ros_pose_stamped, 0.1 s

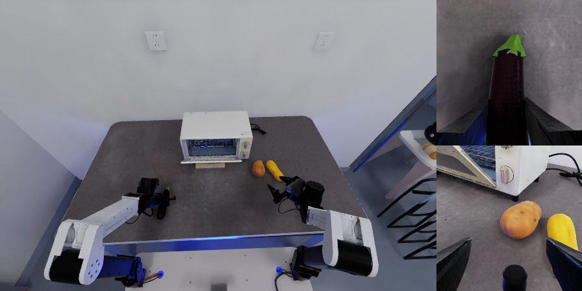R 333 -279 99, 79 50 -35, 53 -85 0, 75. L 297 252 27, 44 -13 -89, -3 -99 13, 34. Camera -83 3 848, 66 -2 -75, -4 -100 0
right_pose: {position: {x: 0.3328, y: -0.2785, z: 0.0986}, orientation: {x: -0.789, y: -0.226, z: -0.549, w: 0.159}}
right_gripper: {position: 0.0749}
left_pose: {position: {x: 0.2972, y: 0.2520, z: 0.0270}, orientation: {x: 0.972, y: 0.002, z: 0.225, w: 0.068}}
left_gripper: {position: 0.0341}

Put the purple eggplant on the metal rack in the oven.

right_pose: {position: {x: 0.3143, y: -0.2194, z: 0.1248}, orientation: {x: -0.788, y: -0.255, z: -0.532, w: 0.177}}
right_gripper: {position: 0.0761}
left_pose: {position: {x: 0.2976, y: 0.2456, z: 0.0690}, orientation: {x: 0.971, y: 0.014, z: 0.226, w: 0.069}}
left_gripper: {position: 0.0000}
